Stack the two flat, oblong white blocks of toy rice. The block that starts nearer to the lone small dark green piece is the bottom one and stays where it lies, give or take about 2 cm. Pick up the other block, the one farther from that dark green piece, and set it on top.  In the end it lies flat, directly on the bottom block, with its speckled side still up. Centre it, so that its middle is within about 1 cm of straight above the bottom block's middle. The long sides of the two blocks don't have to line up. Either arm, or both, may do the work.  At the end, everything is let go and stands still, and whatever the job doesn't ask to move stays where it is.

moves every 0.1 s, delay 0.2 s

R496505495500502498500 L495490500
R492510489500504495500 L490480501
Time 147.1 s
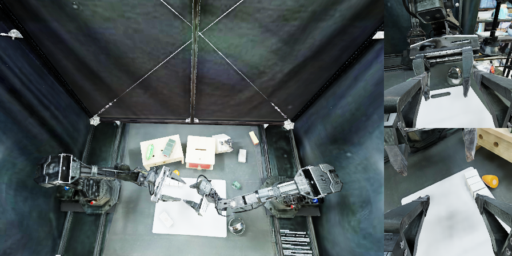C564 R491738290417550525540523589061 L489724288595495470469493405062

R485512481500506493500 L485468501
R481514476499507493500 L482463502
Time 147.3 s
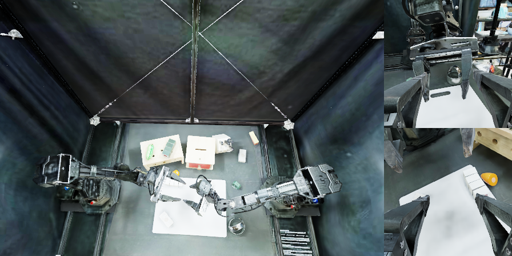C564 R491740290419552526543522588061 L489723288595496469469493405062

R483512479498507494500 L485467504
R482513477498507493500 L485468505
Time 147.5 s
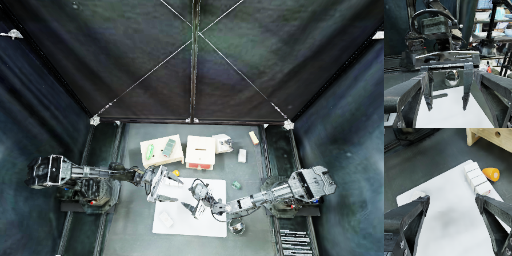C564 R489743286423556530547519586061 L486718287595496468468493405062

R479514476498509492500 L486467505
R481513476498508493500 L488467505
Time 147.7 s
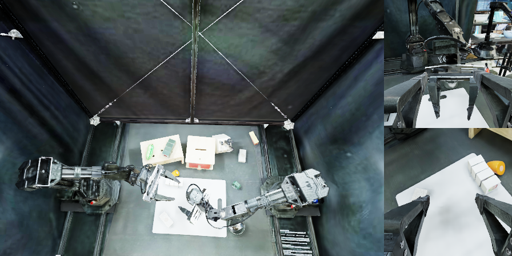C564 R486747283427560533551517584061 L483713287595496468468493405062

R481514474498508492500 L491469505
R479513474499508492500 L493473505
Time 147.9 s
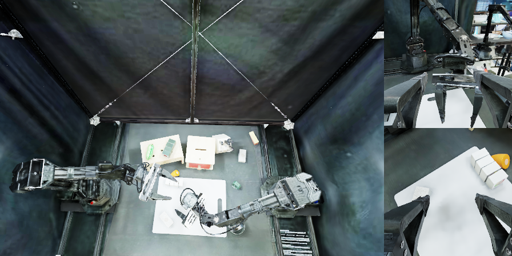C564 R483751279433564536557514581061 L480708288595497468468492405062

R481511476499507493500 L495476505
R484509478499506494500 L498483506
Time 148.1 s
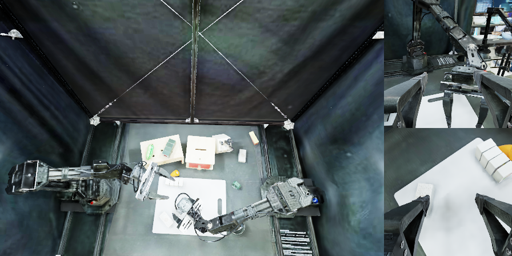C564 R479756275440569541563509577061 L478704288595497468468493405062

R485504481498505496500 L500488505
R487501483498504497500 L502491505
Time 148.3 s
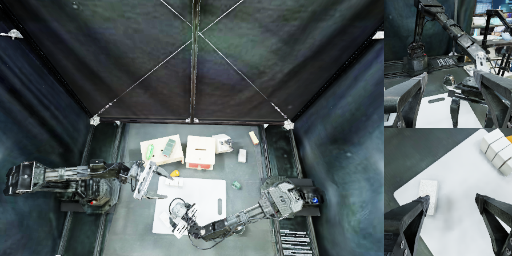C564 R477758272444571543566507575061 L477702288595496468468493405062

R489499486499503498500 L502491504
R490496488499502499500 L502491505
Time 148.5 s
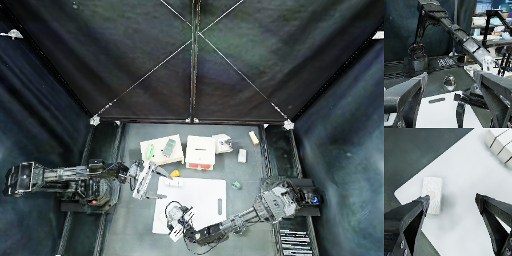C564 R476761270449574544569504572061 L477702288595497468468494405062

R491495490499502499500 L502492505
R491494490 L503491505
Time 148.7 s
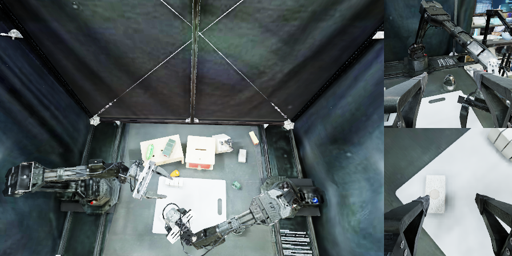C564 R474763268452575545571503571061 L477702288595497469468494405062

R491494490498501500500 L503491505
R492494489498501500500 L503492505
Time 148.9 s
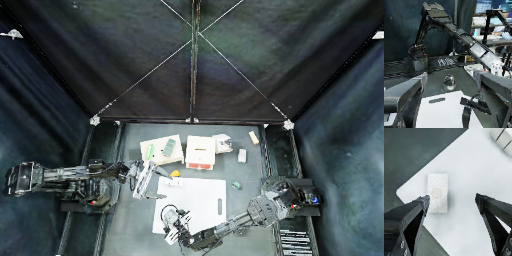C564 R473764267454576546572501570061 L477702288595497469468494405062

R492494491 L502492504
R494491493 L502492504
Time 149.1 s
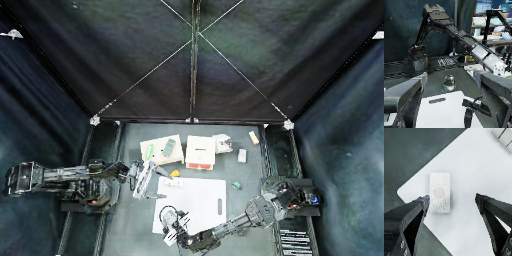C564 R473765266456577546573501569061 L477701288595497469468494405062

R495490494 L502492504
R495488495 L503491504
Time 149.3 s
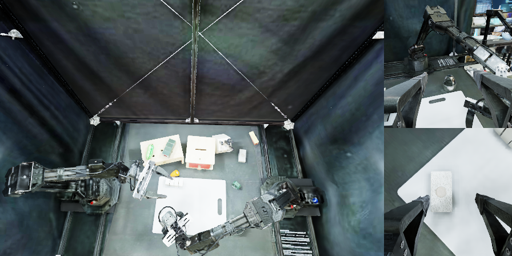C564 R472766265457577547573500568061 L477701288595497469468494405062

R495488495 L502492505
R496488496 L502492505
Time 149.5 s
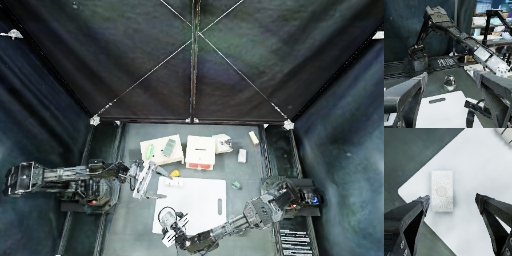C564 R472766265457577547573500568061 L477701288595496469468494405062

R495488495 L502492504
R495487495 L502492504
R496487496 L503493504
R495488496 L502492504
R496488496 L503493504
R496489496 L503493504
R496487496 L502493504
R496488496 L502492504
R496488496 L502492504
R496489496 L502493504
R496488496 L502492504
R496487496 L503493503
R496489496 L502492504
R496487496 L502492504
R496488496 L503493504
R489494496 L502492504
R483500496 L502492504
R484504498 L502493503
R487504500 L502492504
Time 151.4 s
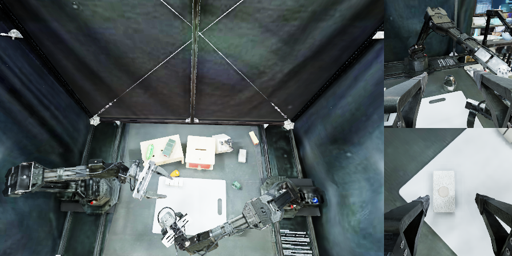C564 R471767264457577546573500568061 L477701288595496469468494405062

R489501503 L502492504
R489498503 L503493504
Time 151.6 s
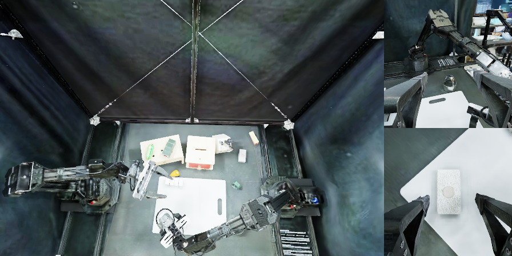C564 R469770264457578546573499569061 L477701288595496469468494405062

R490495503 L502492504
R491494503 L502494504
